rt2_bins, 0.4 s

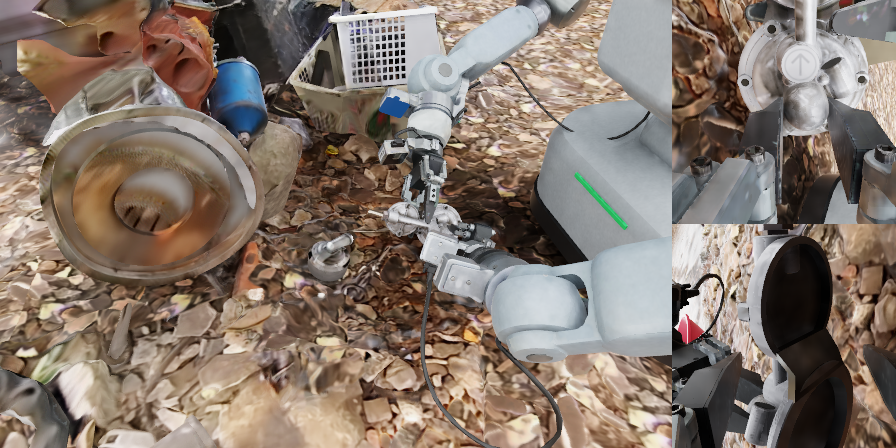R 370 14 221, 32 84 -44, 19 -51 -84, 65. L 333 46 223, -5 -92 -39, -35 -35 87, 21. Camera 639 672 792, -15 -76 -63, -98 20 0

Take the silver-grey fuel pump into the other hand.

0 123 116 136 129 128 128 89 128 128 128 128 128 128 255
